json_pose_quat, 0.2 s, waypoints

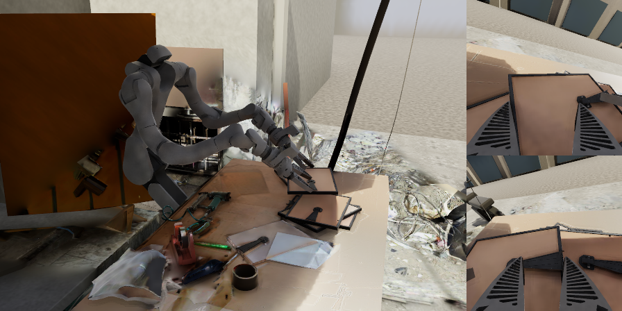R 713 -13 129, 70 36 -61, 26 -93 -24, 75. L 672 187 125, 78 -26 -57, -12 -95 27, 119. Camera 972 -1663 854, -32 88 -34, 94 34 0
{"right": {"position": [0.713, -0.013, 0.129], "rotation": [0.168, -0.896, -0.070, -0.406], "gripper": 0.075}, "left": {"position": [0.672, 0.187, 0.125], "rotation": [0.150, 0.885, 0.005, 0.440], "gripper": 0.119}}

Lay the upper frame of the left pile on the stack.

{"right": {"position": [0.714, -0.033, 0.130], "rotation": [0.170, -0.897, -0.044, -0.406], "gripper": 0.073}, "left": {"position": [0.690, 0.142, 0.130], "rotation": [0.179, 0.883, -0.034, 0.432], "gripper": 0.117}}
